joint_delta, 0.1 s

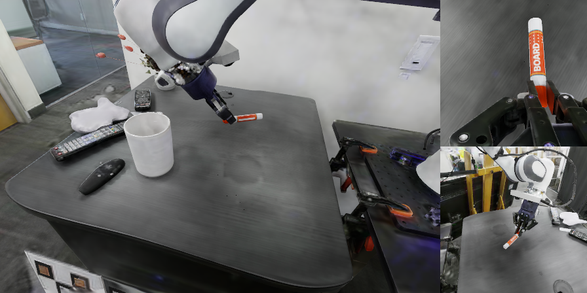R joints 6 44 -5 -88 -15 97 -23, 548 -52 60, -54 -32 -78, -51 86 0, 17. Camera 487 447 366, 12 -76 -63, -98 -21 5

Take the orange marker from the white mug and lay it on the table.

R500532497518497495500483
